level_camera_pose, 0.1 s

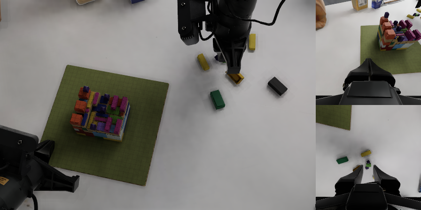R 103 648 390, 1 100 0, 1 0 100, 27. L -201 674 218, 21 68 71, 96 0 -29, 0. Camera 688, -2 92 40, 100 2 0
R526662348501600500501500600027 L450669304521568571596500471000

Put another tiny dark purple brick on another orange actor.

R526662348501600500502500600027 L449670303521570568596500471000
